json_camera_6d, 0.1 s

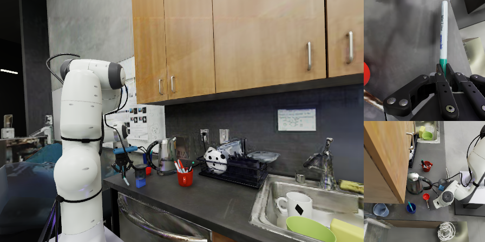R -363 345 910, 16 98 -15, -82 4 -57, 11. Camera 377, -4 -100 -2
{"arm": {"position": [-0.363, 0.345, 0.910], "rotation": [0.551, -0.210, -0.808, -0.820, 0.045, -0.571], "gripper": 0.011}}

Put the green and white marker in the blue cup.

{"arm": {"position": [-0.352, 0.286, 0.960], "rotation": [0.396, -0.003, -0.918, -0.896, 0.218, -0.387], "gripper": 0.000}}
